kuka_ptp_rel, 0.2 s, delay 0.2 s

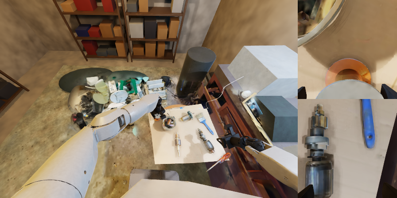R joints 34 -65 4 106 -51 -33 3, 380 -449 143, 43 16 -89, 36 -93 1, 67. L joints 49 12 -80 -47 -28 -26 67, 576 -5 49, -22 -11 -97, -48 88 1, 74. Torso joints -205. Base. Camera 158 61 907, 57 2 -82, 4 -100 0

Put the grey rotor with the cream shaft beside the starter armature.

R: PTP_REL {A1 -0.46, A2 2.85, A3 1.20, A4 1.38, A5 -0.20, A6 -1.18, A7 -2.59}
R: GRIP(69.0)
L: PTP_REL {A1 0.91, A2 1.73, A3 0.64, A4 -3.03, A5 0.58, A6 1.13, A7 1.50}
L: GRIP(75.8)
